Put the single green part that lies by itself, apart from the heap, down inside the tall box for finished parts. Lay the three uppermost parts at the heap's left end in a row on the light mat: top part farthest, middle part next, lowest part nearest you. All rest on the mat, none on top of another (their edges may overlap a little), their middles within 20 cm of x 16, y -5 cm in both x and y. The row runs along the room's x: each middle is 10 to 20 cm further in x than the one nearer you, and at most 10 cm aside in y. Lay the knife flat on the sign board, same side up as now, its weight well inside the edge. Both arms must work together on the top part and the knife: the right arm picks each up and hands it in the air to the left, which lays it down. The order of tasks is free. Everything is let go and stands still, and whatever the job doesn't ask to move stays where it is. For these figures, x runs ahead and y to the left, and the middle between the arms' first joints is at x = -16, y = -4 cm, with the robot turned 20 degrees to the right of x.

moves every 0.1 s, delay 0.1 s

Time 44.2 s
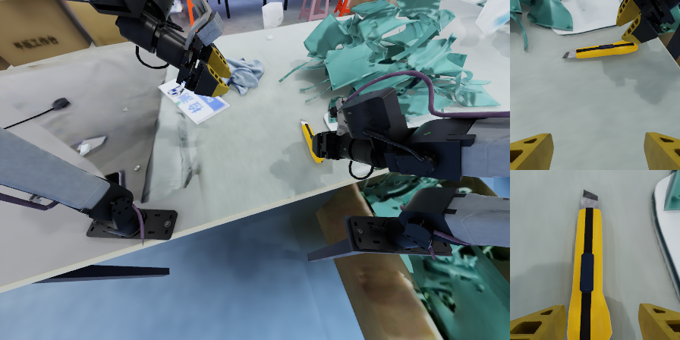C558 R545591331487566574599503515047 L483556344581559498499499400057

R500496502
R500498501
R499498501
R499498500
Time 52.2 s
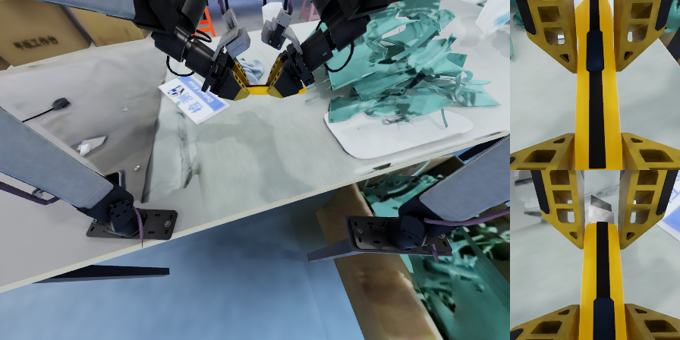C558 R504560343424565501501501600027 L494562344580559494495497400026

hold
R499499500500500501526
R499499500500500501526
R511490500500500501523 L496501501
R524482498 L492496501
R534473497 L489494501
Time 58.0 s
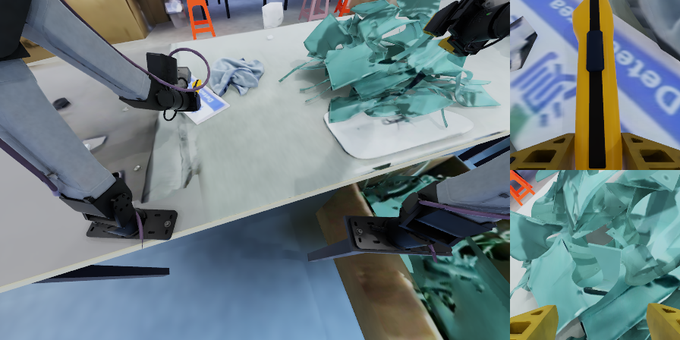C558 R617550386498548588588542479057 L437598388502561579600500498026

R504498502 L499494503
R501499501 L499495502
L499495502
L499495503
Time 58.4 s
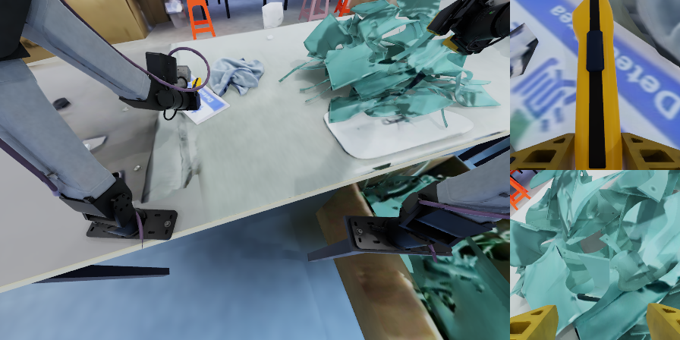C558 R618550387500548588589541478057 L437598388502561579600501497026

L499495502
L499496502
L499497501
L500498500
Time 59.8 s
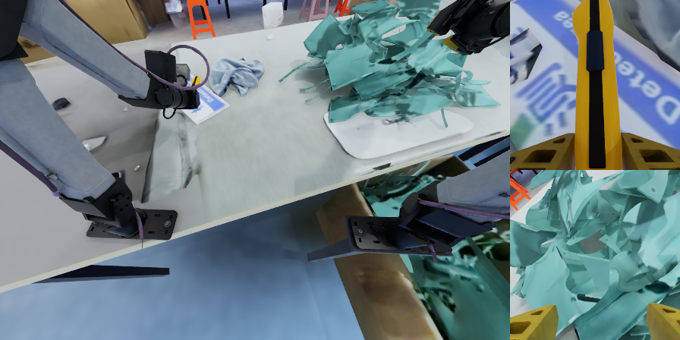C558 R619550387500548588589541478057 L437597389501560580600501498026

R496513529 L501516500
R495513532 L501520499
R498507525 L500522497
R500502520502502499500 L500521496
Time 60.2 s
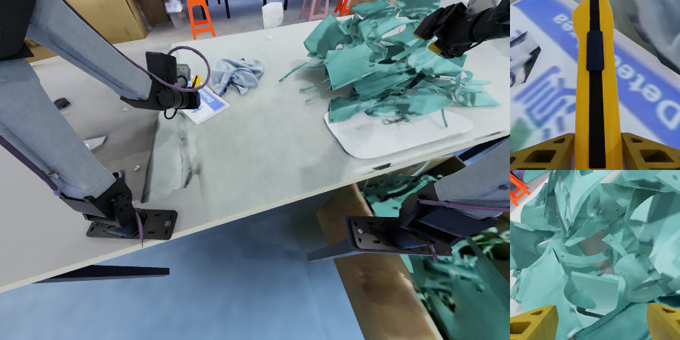C558 R617556396498549587588542478057 L437598390501559581600501498026

R501498511502502498500 L500518495
R501496507 L500517495
R500496504501501499460 L500517494498500500525
R499496503501501499460 L499518493497500500525
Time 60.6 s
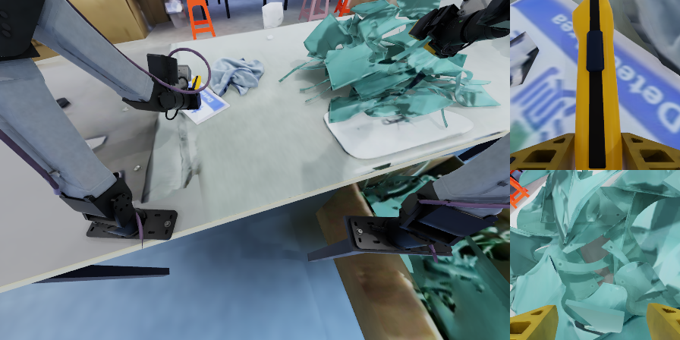C558 R618556398499548588588542478038 L437598391501558582600501498028

R499497503501500499462 L499518493497500500522
R499498502501500499478 L499521491496500500500
R498498502501500499478 L499520490495500500500
R499498502501500499479 L499515492496500500500
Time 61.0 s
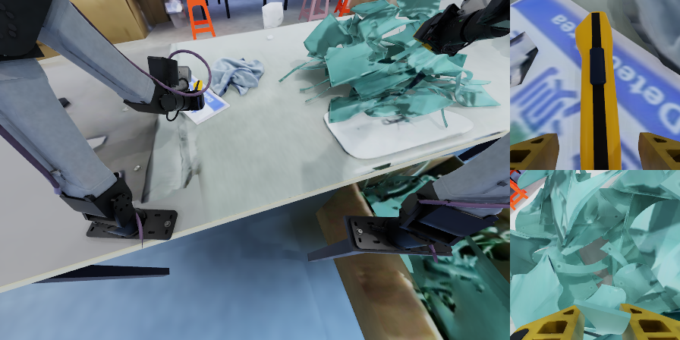C558 R618556398500548588588542477022 L437601389501559581600501498050

R496483500 L500484490
R493468498 L501458485
R482449492500497500490 L502439483501505498500
R470437485499496501490 L503429485504509496500
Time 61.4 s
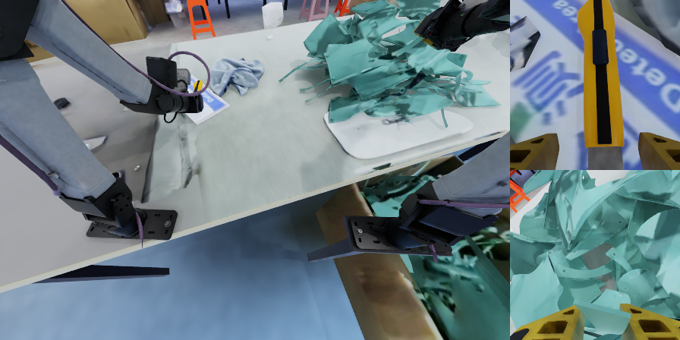C558 R616551400500547588588541478022 L437593387501558581600501498050

R463443479498495501490 L505442487502514495495
R460453476498496501490 L504456489500517495495
R467472477497497502490 L507464492499517495500
R469488479495496503490 L511458494502519494495
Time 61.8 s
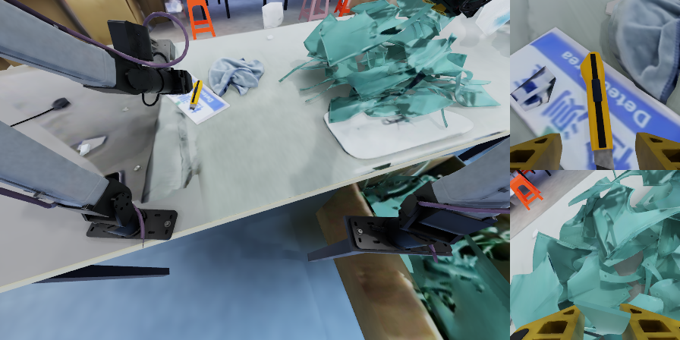C558 R604534397494545589590541485022 L436577384512554583599495488046

R470494481495495503490 L514451495504521493495
R473493483496496502490 L513452495505520493500
R467491482498494502490 L517449494506522492495
R462492481498494502490 L522449492507524491495
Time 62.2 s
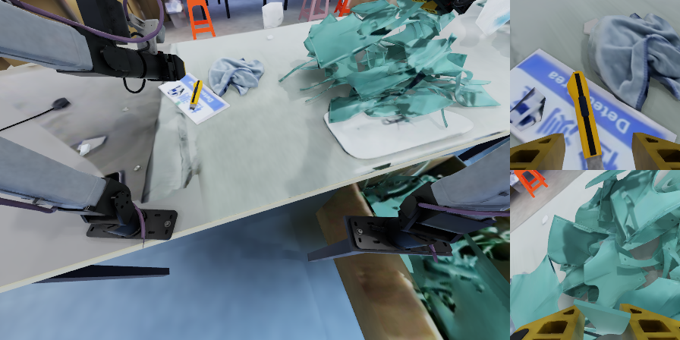C558 R596534395489549586590541488022 L437565384528549582596490473040

R471494482499495502490 L519460492506520493500
R469500481498495502490 L525460491506520494500
R468504481497495502490 L531460489506521494500
R460506481496494502490 L539460489506522495500
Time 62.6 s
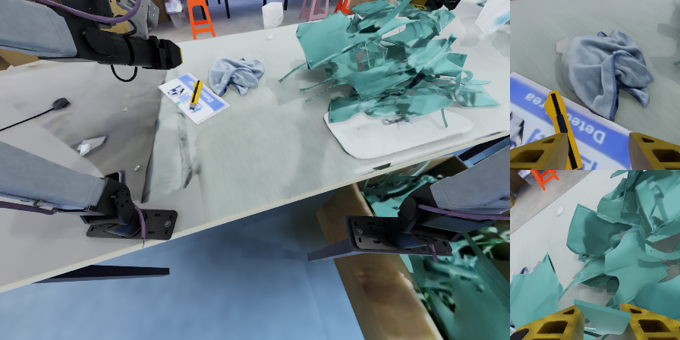C558 R586533393483549585591542494022 L442557384545544578589484458038

R455504481497493502490 L544462488506521496500
R457503480497494502490 L548472486504519497500
R460503480498494502490 L549480485503517498500
R461503481498494502490 L547486487503515499500
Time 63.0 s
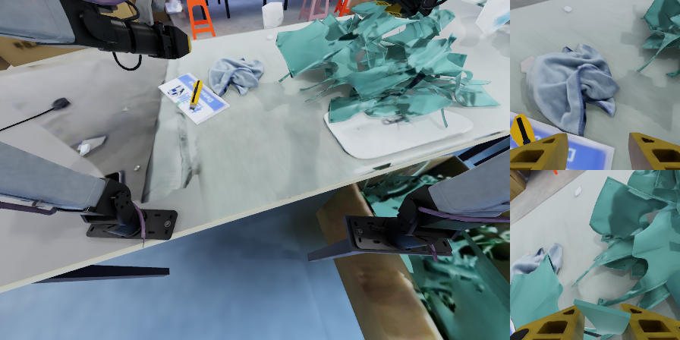C558 R570535390474551582590543502022 L455551382558540571581483443038

R461503482498494502490 L545489489503513499500
R461502483498494502490 L544491491503512499500
R461501483499495502490 L544491494503511499500
R462501482499495502490 L543489496504511498500
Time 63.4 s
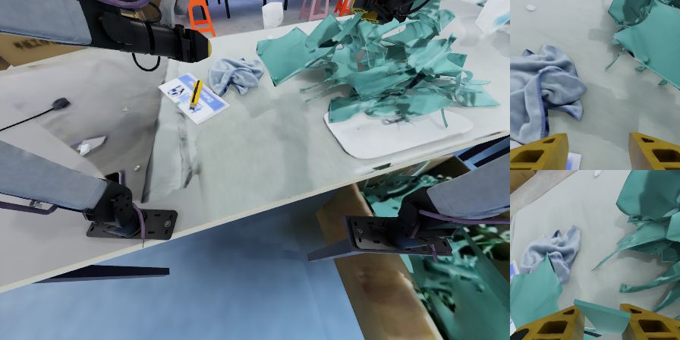C558 R555537387466553578589544509022 L469553377567541562572483433038

R463500483499495501490 L542487497505511498500
R463499484500495501490 L541485496506513496500
R464499485500495502490 L542484495506516495500
R464501485500495502490 L544482493506519494500
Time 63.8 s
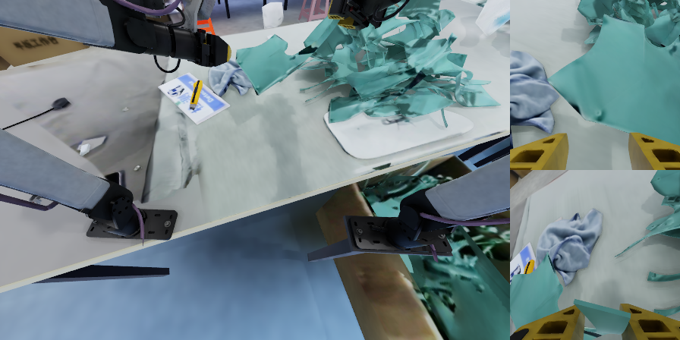C558 R541539383459554574588544516022 L481554376574540554564483425038

R464502486499495502490 L546480491507522492500
R467504487499495502490 L545478488507523492500
R471505490499496501490 L540478488507523493500
R477506493498497501490 L534478488507521493500
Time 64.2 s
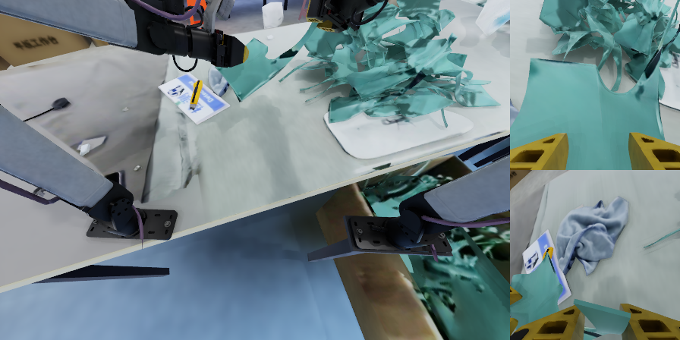C558 R528538379453553571586545523022 L494553375584535541549482415038

R487507496 L524480490506516494500
R490506497498499501490 L520483490505514495500
R492503498 L519484490505512496500
R490501497500499501490 L519483491505512496500
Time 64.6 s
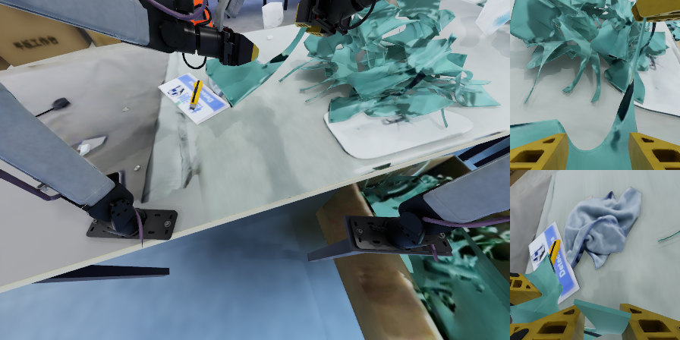C558 R523540377451554568585546525022 L499552373589531532539482410038

R489502497 L518484491505511496500
R491501498499499501490 L516485493505511496500
R493502499 L515486493504510496500
R493501499 L515486493504510497500
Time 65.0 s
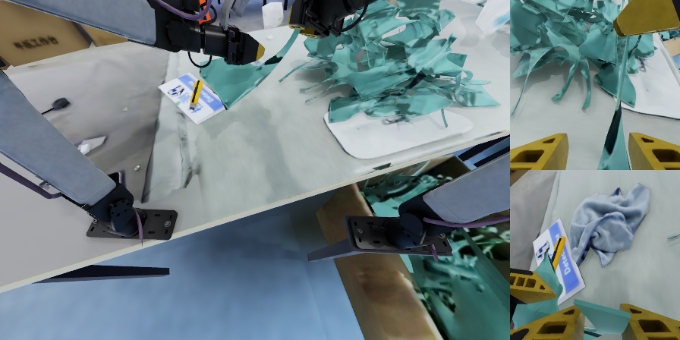C558 R520541377449554567585546527022 L503551372592529527533483407038

R493499499500499501490 L515485492504510497500
R495497499 L512485493504509497500
R498496500 L508488493503507497500
R500496500 L506490494503506498500
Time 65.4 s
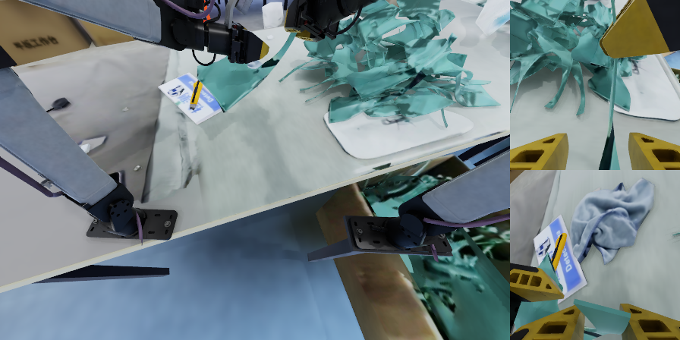C558 R518542376449555566584546527022 L505550372593527523529483406038

R500496500 L506490495503505498500
R500496500 L505490495502505498500
R500497500 L505490495502505498500
R500497500 L505491496502504499500
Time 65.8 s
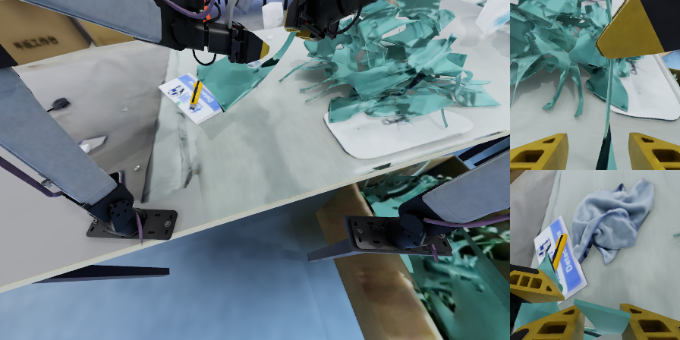C558 R518542376449554566584546527022 L506549371594526522527484405038

R500497500 L504494497502503499500
R500497500 L502498498
R501498500 L500501498
L499502500
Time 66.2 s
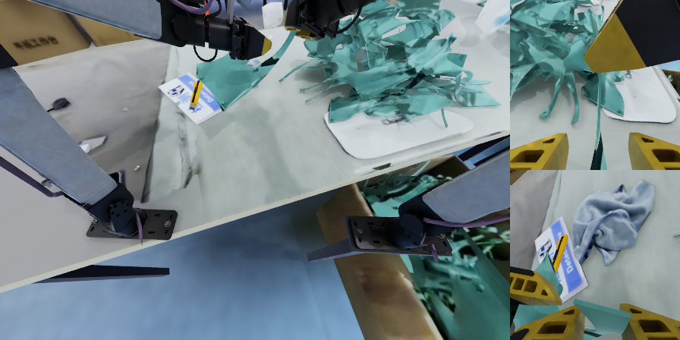C558 R518541376449554567584547527022 L507547371595525520523486404038

L499502500
L499502500
L499502500
L499502500
L499502500
L499502500
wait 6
L510505502
L518508503499499501500
L523510505
L518503507
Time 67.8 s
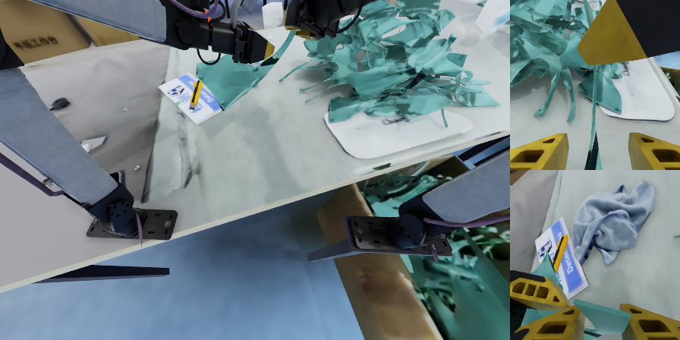C558 R518541376449554567584547527022 L511552369595528517522483404038

L515494510503497498500
L513488511504497497500
L514489511504497497500
L514491510503497498500
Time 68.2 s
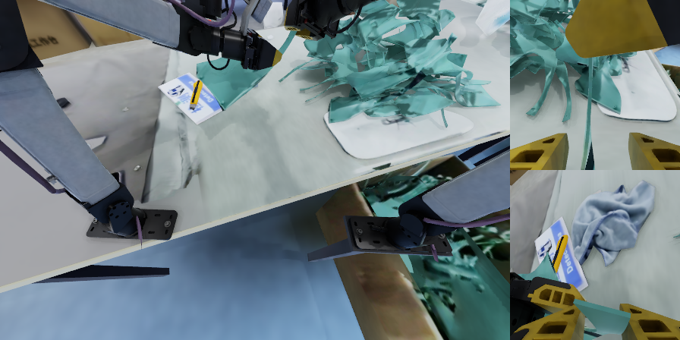C558 R518541376449554567584547527022 L514554370594528518523484404037

L513491509503498498500
L512491510503498498500
L511491510503498498500
L511491509502498498500
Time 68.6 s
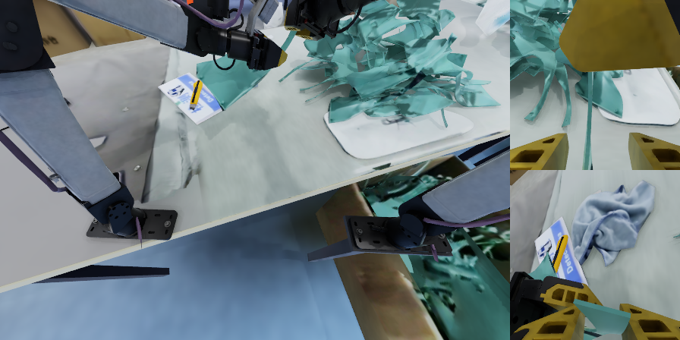C558 R518541376449554567584547527022 L518554371594528518523484404037

L508491507502498497500
L506490507502498497500
L504490507502498497462
L503490507502498498462
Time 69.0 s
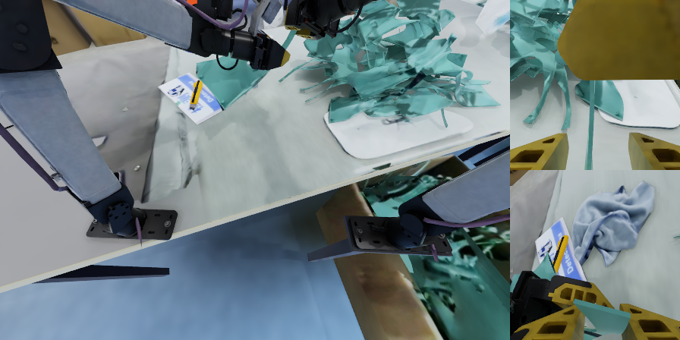C558 R518541376448554566584547528022 L519554372594528519524484404015

L504491505502498498485
R501499502 L503493507502497499495
R501499502 L502493507502497499495
R500499502 L502493507502497499495
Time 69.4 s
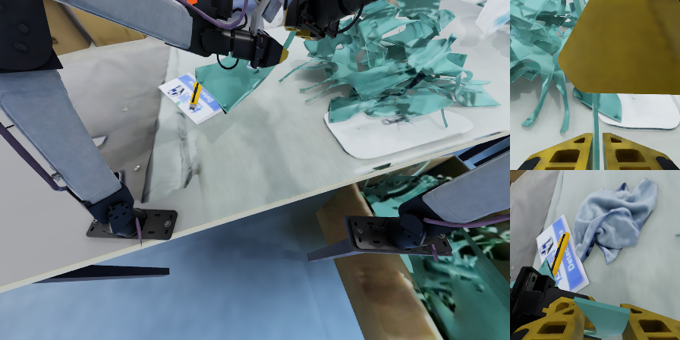C558 R518541376448554566584547528022 L519553371595527517522484404005

L501493506501497499495
L501494505501497499495
L501495504501497499495
R499502500 L501496504
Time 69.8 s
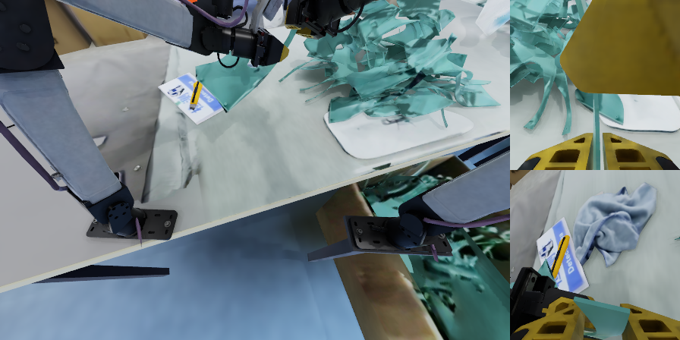C558 R518540376448553567584546529022 L520553372595527518522485404005

R499503499 L501497503
R499503499 L500497503
R499503499 L500497503
R499503498 L500497502
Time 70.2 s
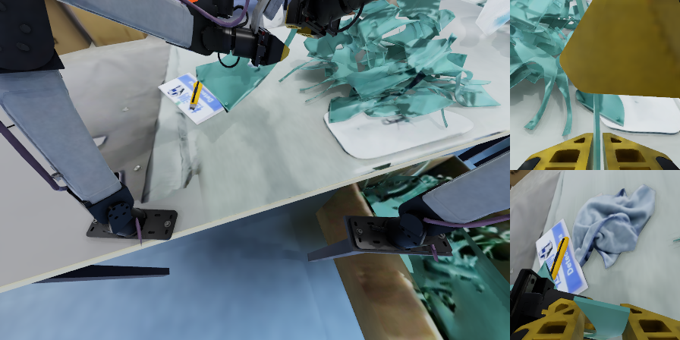C558 R518540377449553568584546528022 L520553372595526519523484404005

R498503498 L499498502
R498503498 L499498502
R498503498 L499498502
R498503498 L499498502
R498503498 L499498502
R498503498 L499498502
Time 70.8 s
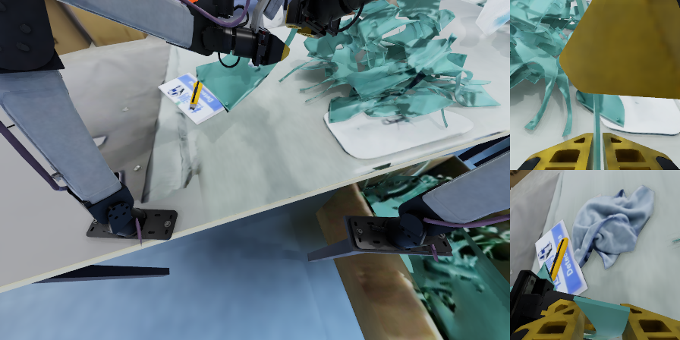C558 R518540377449553568584546528022 L520553372595526519524484404005

R498503498 L499498502
R499503498498500500514 L499498502
R499503498498500500514 L499498502
R506496488499499499513 L498499501
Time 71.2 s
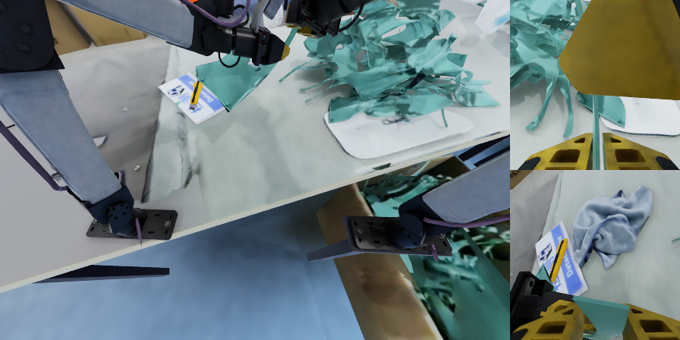C558 R517541376449554567584549525035 L520551375594525525528488405003

R517486482502498497500 L498504491498505500500
R529479477503498497500 L497509486496507501500
R536475473504498497500 L497509486496508501500
R544483481504500496500 L498511486495508501498
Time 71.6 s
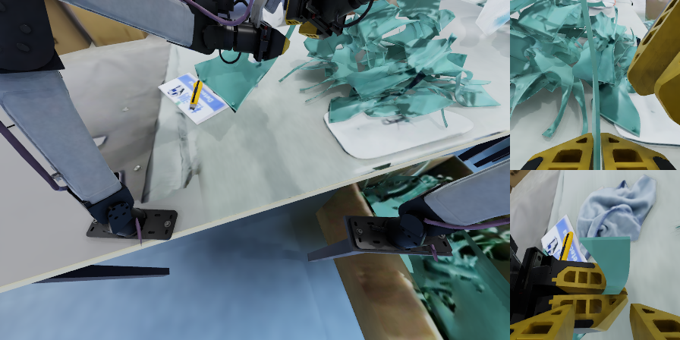C558 R521535370448553567583551524035 L520550376593524527530489405003

R547495488503501493500 L499513486494508502498
R548507495502502492500 L505518487493510502498
R548511498502501491500 L511524488491512503498
R549510500503501491505 L519530489489514504498
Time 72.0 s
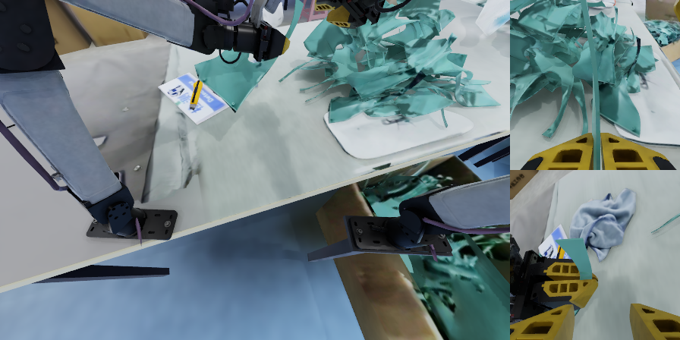C558 R536533368453554570585550518035 L521550377593524527530489405003

R548506500504500491505 L523535488487515505498
R547504500505500492505 L524537486486516505498
R546503499505500492500 L526537483485517505498
R546504499504500492500 L526536482485518505498
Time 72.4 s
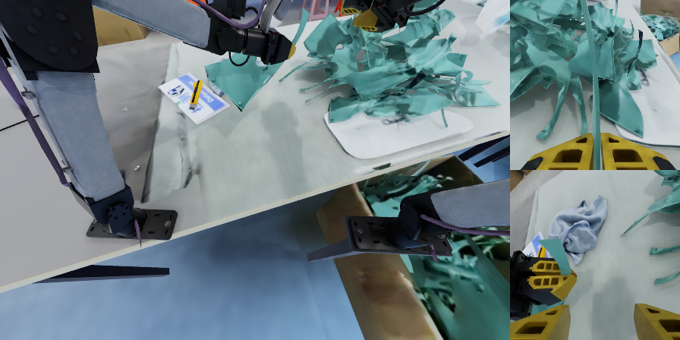C558 R551534369460555573587548512042 L528557380594528521526484405003

R545504499504499492500 L525537481485518505498
R545504499504499492500 L523537481484517505498
R545504499505499492500 L522538480484517505498
R544505499504499491505 L521539480484518505498
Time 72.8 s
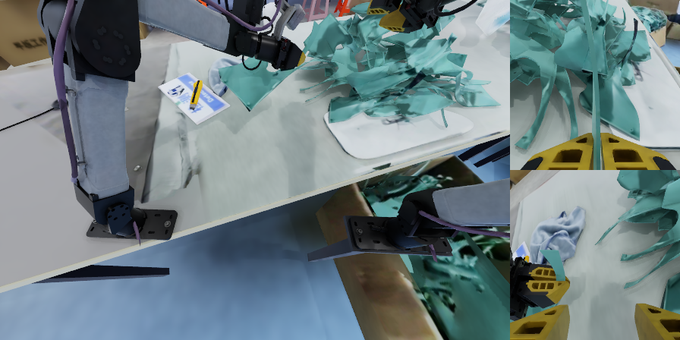C558 R565534370466555576589546507042 L536564382594532512519478404003

R544506499504499491505 L519540479483518505498
R544506499504499491500 L515542478484518505498
R545507501503499492500 L511544476484517505498
R545509502503499492500 L507546475486514504498
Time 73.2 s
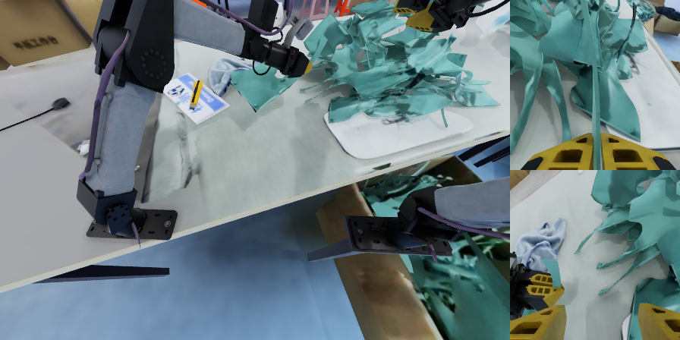C558 R580534370472554580590543502046 L542572384594535502513471405003

R545509504502499492500 L504546474488513502498
R545506505503499492505 L499545474490511501498
R545503506504499491505 L495545475492511500498
R546502506505499491505 L493542475492510500498
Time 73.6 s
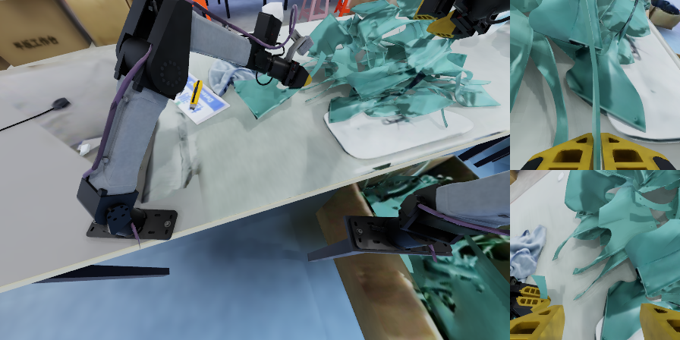C558 R594538371478556580591542496051 L543582382593537499512468406003

R546503507505500491500 L494540476493510500498
R546504509505500491500 L495534476493510500498
R547504512505500490500 L496530477493510500498
R547505514506499490500 L496527477493510500498
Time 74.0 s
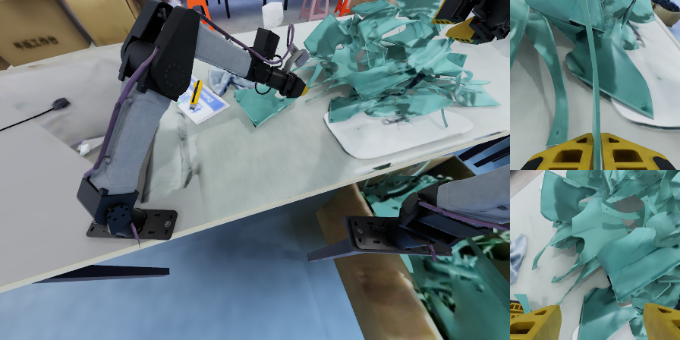C558 R607541373484556581591540491053 L542588382593537499511468406003

R547506515506498490500 L496527477492510500498
R546508516506498490500 L496526476492510500498
R545509517506498490500 L496524476492510500498
R543511519506498490500 L496522476491510501498
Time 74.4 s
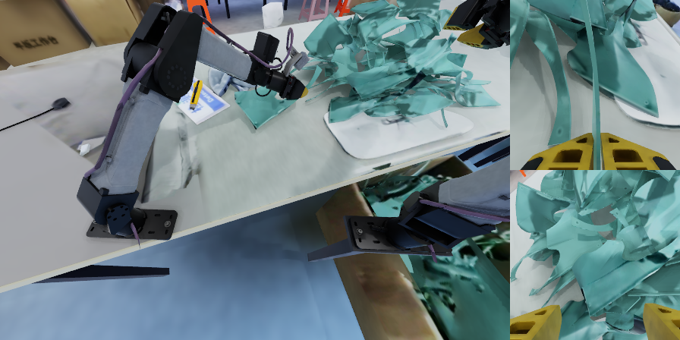C558 R620546377488556582591539487053 L543589382593536499511469405003

R542513520505498490500 L496521476491510501498
R531508515505497491500 L496520476491510501498
R530507514505497491500 L496520476491510501532
R529505512505498491500 L496519478491509501532
